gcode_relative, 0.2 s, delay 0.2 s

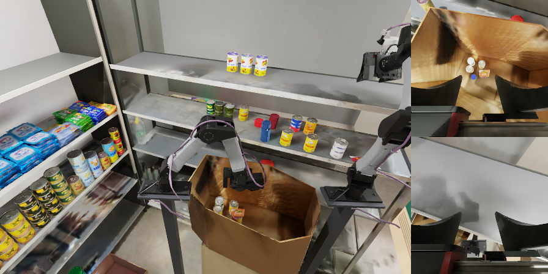R 275 -447 416, 84 -1 -55, -1 -100 0, 87. L 137 79 -89, 83 1 -56, 0 -100 -1, 87. Camera -650 189 779, 80 4 -60, 5 -100 0

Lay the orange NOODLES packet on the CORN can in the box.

M2
